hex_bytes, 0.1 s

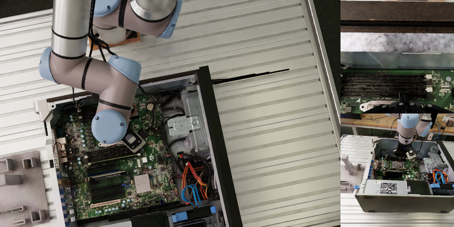R -152 1290 183, -5 98 20, 98 0 20, 0. Camera 1335, 0 99 15, 100 0 0

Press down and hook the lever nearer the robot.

800800800800800800FFE
